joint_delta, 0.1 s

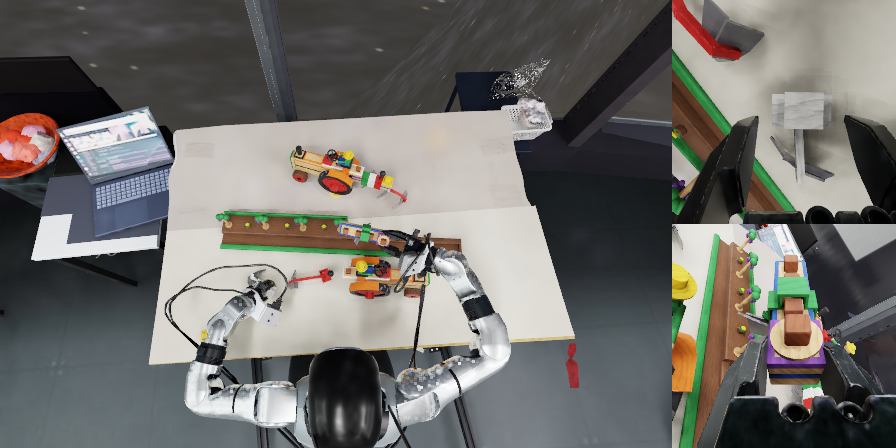R joints -53 -75 43 9 39 -28 39, 354 -108 229, 48 85 -22, 67 -19 72, 31. L joints -7 68 -3 -10 29 -27 -61, 269 219 41, 41 -24 -88, -66 59 -47, 55. Camera 77 4 1031, 37 1 -93, -3 -100 -2

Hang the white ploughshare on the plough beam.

R500500500500500500500486 L479483477524520493511501
